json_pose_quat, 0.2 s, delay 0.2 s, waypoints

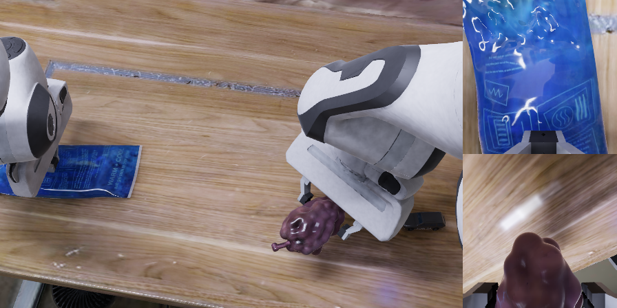R 433 -84 114, -38 32 -87, -60 -80 -3, 67. L 505 405 30, -1 0 -100, 100 1 -1, 0. Camera -14 -14 884, 57 10 -82, 17 -99 0
{"right": {"position": [0.433, -0.084, 0.114], "rotation": [0.094, -0.918, 0.303, 0.238], "gripper": 0.067}, "left": {"position": [0.505, 0.405, 0.030], "rotation": [0.004, -0.705, -0.709, 0.002], "gripper": 0.000}}

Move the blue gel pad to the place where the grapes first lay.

{"right": {"position": [0.436, -0.165, 0.144], "rotation": [0.140, -0.812, 0.523, 0.218], "gripper": 0.027}, "left": {"rotation": [0.001, -0.703, -0.712, 0.001]}}
